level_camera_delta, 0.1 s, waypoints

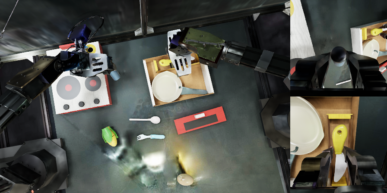R 103 713 185, -1 100 0, -22 0 97, 17. L -116 651 143, 47 87 16, 88 -48 3, 24. Camera 767, 0 100 7, 100 0 0

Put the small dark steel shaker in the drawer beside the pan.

R504509499500499499483 L500499500500500500476
